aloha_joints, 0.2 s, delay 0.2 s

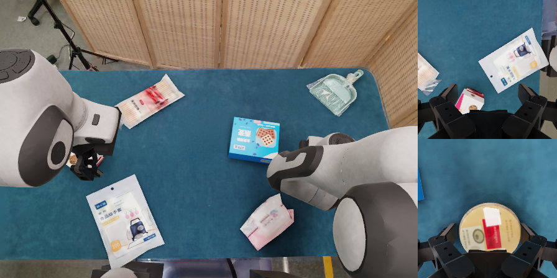R joints 9 15 -12 -158 20 171 -59, 374 -297 14, 0 0 -100, -13 -99 0, 85. L joints 0 -40 1 -154 1 113 46, 329 259 307, -2 0 -100, -100 0 2, 85. Camera 140 -8 904, 38 3 -92, 7 -100 0
[0.008, -0.696, 0.014, -2.693, 0.013, 1.980, 0.801, 1.00, 0.162, 0.259, -0.202, -2.750, 0.350, 2.992, -1.035, 1.00]

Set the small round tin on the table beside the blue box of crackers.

[0.008, -0.696, 0.014, -2.693, 0.013, 1.980, 0.801, 1.00, 0.141, 0.260, -0.189, -2.751, 0.353, 2.997, -1.043, 1.00]
